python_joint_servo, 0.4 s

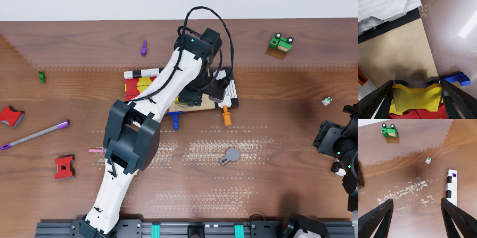R joints -18 48 45 -42 0 0, 247 -337 205, 67 -24 -70, -33 -94 1, 62. L joints -33 138 126 -76 1 73, 406 3 76, 4 -2 -100, -97 24 -4, 63. Camera 54 30 794, 35 2 -93, 0 -100 -2
right.servo_j([-0.313, 0.832, 0.786, -0.735, 0.009, 0.006])
right.gripper.move(0.062)
left.servo_j([-0.571, 2.413, 2.196, -1.323, 0.019, 1.267])
left.gripper.move(0.063)

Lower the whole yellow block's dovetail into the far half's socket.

left.servo_j([-0.589, 2.556, 2.386, -1.407, 0.022, 0.985])
left.gripper.move(0.060)
